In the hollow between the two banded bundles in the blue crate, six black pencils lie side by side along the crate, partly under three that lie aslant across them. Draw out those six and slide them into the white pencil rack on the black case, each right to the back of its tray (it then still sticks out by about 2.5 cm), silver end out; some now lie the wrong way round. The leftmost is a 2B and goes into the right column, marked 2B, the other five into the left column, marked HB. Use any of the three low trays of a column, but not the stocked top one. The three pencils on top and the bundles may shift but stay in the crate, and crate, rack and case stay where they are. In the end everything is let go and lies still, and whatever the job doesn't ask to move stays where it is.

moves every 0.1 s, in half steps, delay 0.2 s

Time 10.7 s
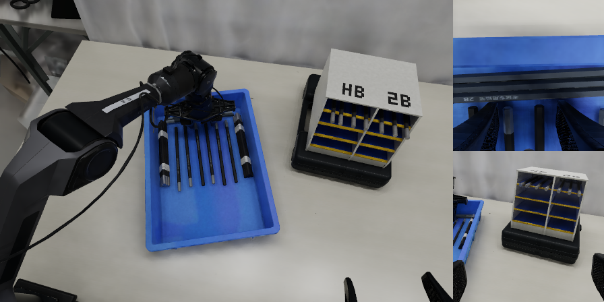C561 R554610260496522598599487507092 L481659358499598518599498513046

R452414555463484515460 L510420430500498498500
R432416582455484517473 L505410412501500498500
R419428600453486518490 L496408406503502495500
R408456611454492513500 L452420429501508498474
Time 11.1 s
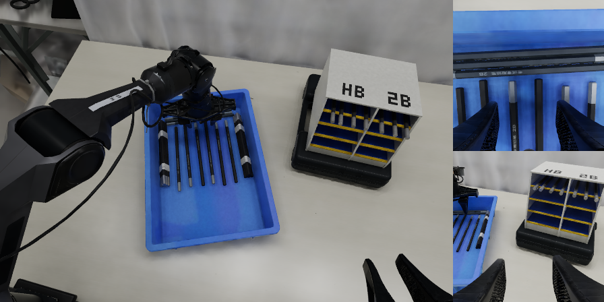C561 R549599266488537592599495515032 L481650352500598518599497513046

R401476617454494507500 L415432455501514498474
R394502614457498502500 L385444468500520498486
R389518609461498499500 L369454470500520498500
R384540600464498496500 L366462458500522498500
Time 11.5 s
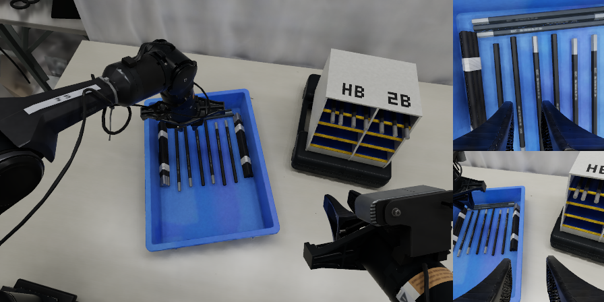C561 R533590285479558578597508521027 L472637341501598519600497507022

R382552592468500493500 L370468449501522496500
R381566578471500493500 L377476435501524498500
R381578570473502490500 L381482426503524497500
R384590557475502490500 L389492414503524497500
